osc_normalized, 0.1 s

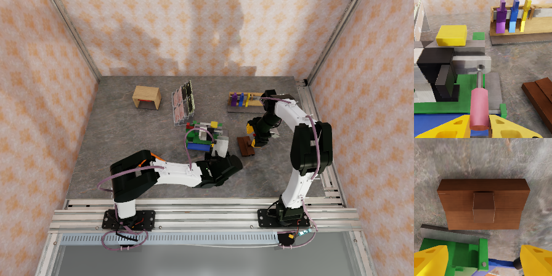R 327 -203 87, -8 36 -93, -98 -20 1, 59. L 264 -51 128, 92 -10 -39, -12 -99 -2, 14. Camera -164 10 953, 49 -1 -87, -1 -100 1

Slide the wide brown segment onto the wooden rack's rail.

[0.000, 0.000, 0.000, 0.000, 0.000, 0.000, -0.24, 0.007, 0.002, -0.007, -0.002, -0.006, 0.009, 0.74]
